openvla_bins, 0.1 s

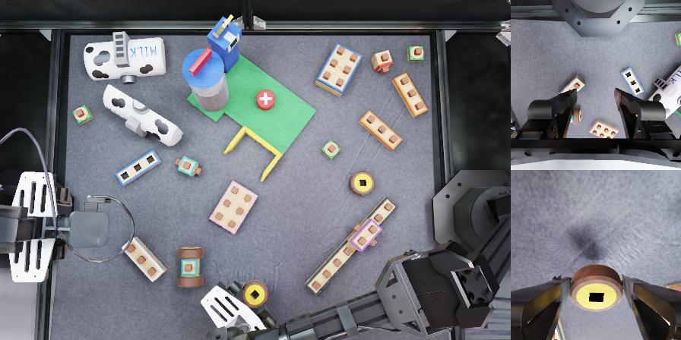R -7 252 767, 16 -9 98, -72 -69 6, 50. L -314 87 647, 1 12 99, 1 -99 12, 53. Camera 844, 0 -12 -99

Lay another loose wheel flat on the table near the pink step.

127 128 129 127 131 156 48 128 128 128 128 128 128 255
